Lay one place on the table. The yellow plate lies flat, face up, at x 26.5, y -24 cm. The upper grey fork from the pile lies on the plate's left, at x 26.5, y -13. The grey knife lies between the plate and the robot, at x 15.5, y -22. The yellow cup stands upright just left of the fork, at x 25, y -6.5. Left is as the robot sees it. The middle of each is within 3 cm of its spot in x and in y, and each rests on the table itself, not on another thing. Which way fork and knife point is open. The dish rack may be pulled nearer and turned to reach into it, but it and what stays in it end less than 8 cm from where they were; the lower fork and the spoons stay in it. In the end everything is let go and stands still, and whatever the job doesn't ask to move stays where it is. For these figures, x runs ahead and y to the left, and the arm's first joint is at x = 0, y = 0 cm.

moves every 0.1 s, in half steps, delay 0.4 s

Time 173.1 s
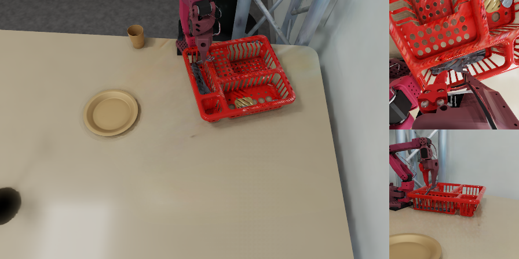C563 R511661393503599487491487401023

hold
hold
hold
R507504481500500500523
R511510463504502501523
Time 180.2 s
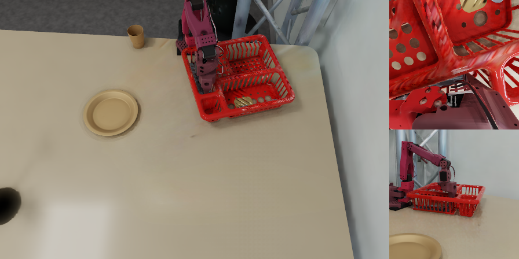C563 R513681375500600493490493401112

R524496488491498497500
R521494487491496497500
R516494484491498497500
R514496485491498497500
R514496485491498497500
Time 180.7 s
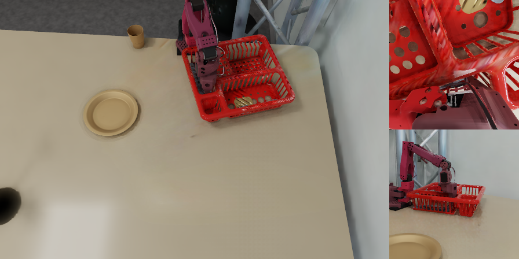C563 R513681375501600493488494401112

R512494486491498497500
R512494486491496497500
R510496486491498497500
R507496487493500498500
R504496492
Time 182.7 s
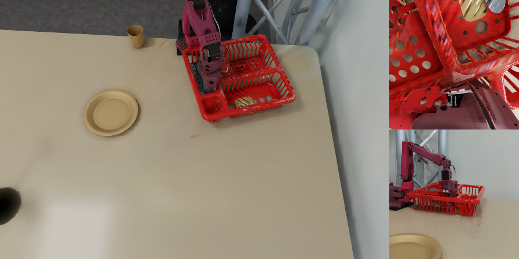C563 R516679376501600492490492401112

R495490516509500503493
R496500514509500503500
R495502512508500504500
R495504512508500504500
R496504514509500503500
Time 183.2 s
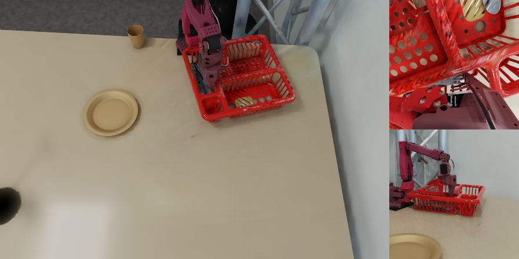C563 R516674377501600492490493401106

R497502511507500502500
R497502509507500502500
R497504509507500502500
R498504507
R498502507
R499502504
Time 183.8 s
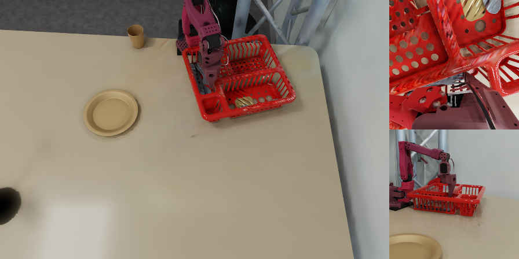C563 R516674378501600493490493401104

R499502504
R499502504
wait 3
R501512497500500500507
R502522493497500499507
R503528491497500499508
R503528491
R503524489
R503522489496500499500
R503514484491500497500
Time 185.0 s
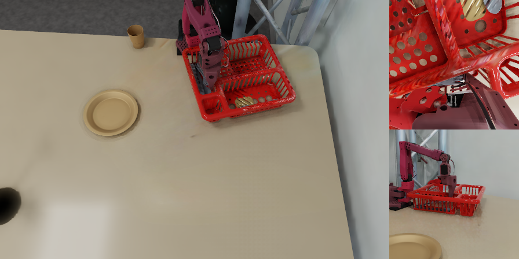C563 R516676377501600493490493401110

R504506478488500495500
R502502480491500497500
R500486481488500495500
R497472478484500495500
R498476480486500496500
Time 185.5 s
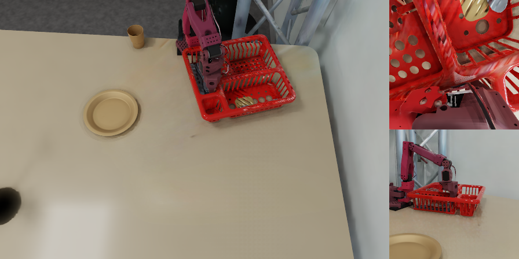C563 R516680376501600494490494401113

R500484481488500495500
R502490480488500495500
R502490480488502495500
R500490479488502495500
R500490479488502495500
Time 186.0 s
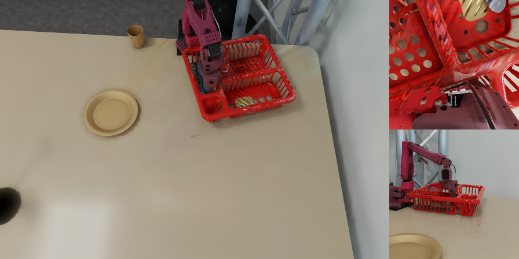C563 R516679376501600494490494401113

R501492483489500497500
R503494489491500499500
R501496491
R500498494
R500498494
R501498497
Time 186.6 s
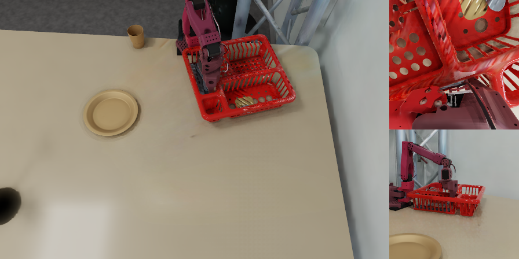C563 R516679376501600494490494401113

hold
hold
hold
hold
hold
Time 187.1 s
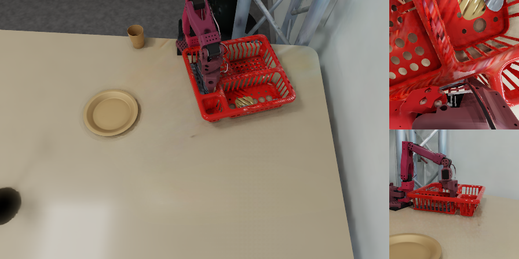C563 R516679376501600493489493401113

R500500506504500501500
R495502512509500503500
R497500516509500503500
R495500518509500503500
R495496518507500502500
R495494518507500502500
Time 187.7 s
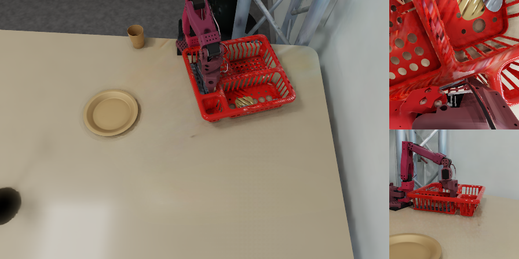C563 R516679376501600492489493401113

R497492516509500503500
R497490516509500503500
R498496513507500502500
R497502511507500502500
R497504511509500503500
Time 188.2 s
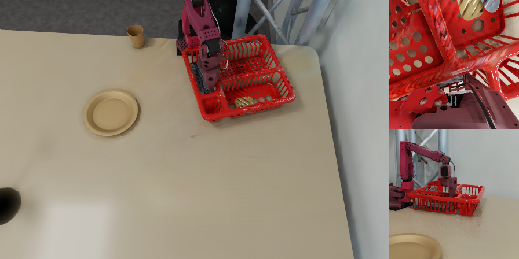C563 R516676376502600491489492401113

R497504511507500502500
R497504511507500502500
R497504511507500502500
R499504509507500502500
R498502507505500503500
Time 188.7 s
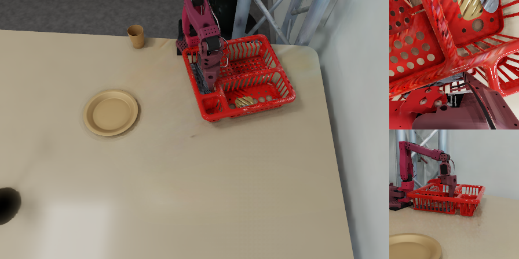C563 R516675377501600492489492401113

R498502507
R498502507
R499502504
R499502504
R499502504
hold
R497494503503500501495
R494486506503500501495
R492482507503500501487
R491484505503500501489
R491484505503502501480
R489482506503502501485
R487484506502502499472
R489484506500502500480
